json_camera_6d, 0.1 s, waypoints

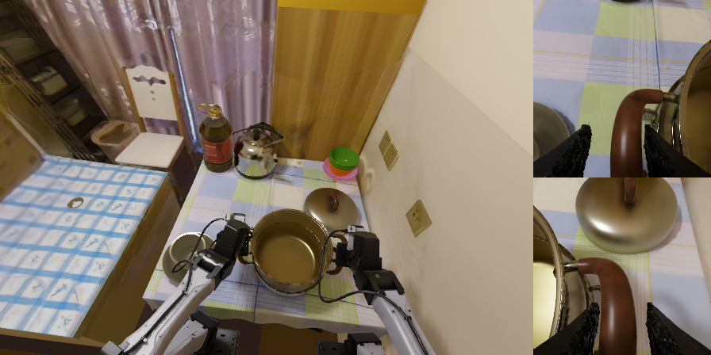R 272 244 778, 4 -4 100, 100 9 -4, 41. L -104 204 783, 3 -8 100, 100 8 -2, 46. Camera 870, 3 -69 -72
{"right": {"position": [0.272, 0.244, 0.778], "rotation": [0.089, -0.995, -0.044, 0.995, 0.090, -0.041], "gripper": 0.041}, "left": {"position": [-0.104, 0.204, 0.783], "rotation": [0.081, -0.994, -0.078, 0.996, 0.083, -0.019], "gripper": 0.046}}

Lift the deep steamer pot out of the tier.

{"right": {"position": [0.272, 0.233, 0.771], "rotation": [0.074, -0.994, -0.086, 0.996, 0.077, -0.036], "gripper": 0.041}, "left": {"position": [-0.102, 0.204, 0.785], "rotation": [0.089, -0.992, -0.087, 0.994, 0.094, -0.050], "gripper": 0.045}}
